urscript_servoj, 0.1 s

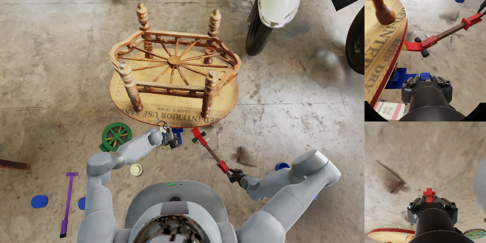R joints 20 38 -139 101 -97 -27 -21, 268 -313 89, 39 27 -88, -57 82 1, 20. L joints 15 -70 62 -52 -30 14 28, 461 -27 25, 10 -50 -86, -99 -17 -2, 30. Camera 149 -5 1426, 31 -3 -95, -1 -100 2
servoj([0.3538, 0.6635, -2.4273, 1.7623, -1.6880, -0.4744, -0.3587]) # right
rq_move(202) # right
servoj([0.2541, -1.2296, 1.0835, -0.9049, -0.5213, 0.2373, 0.4872]) # left
rq_move(176) # left

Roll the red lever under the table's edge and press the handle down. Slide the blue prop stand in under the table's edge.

rq_move(235) # right
servoj([0.2509, -1.2301, 1.0857, -0.8923, -0.5192, 0.2426, 0.4879]) # left
rq_move(206) # left
